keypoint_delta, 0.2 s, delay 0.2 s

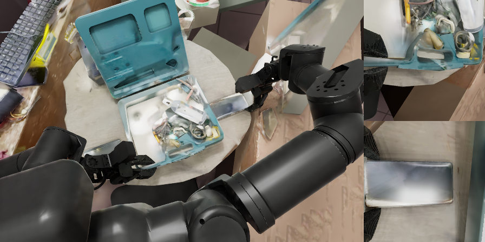R 252 855 323, -25 96 -10, -38 0 93, 79. L -102 770 45, 62 78 9, 37 -19 -91, 16. Camera 858, 0 96 27, 100 0 0

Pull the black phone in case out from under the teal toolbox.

R500483499509500486496501515 L506528485487507530499497502
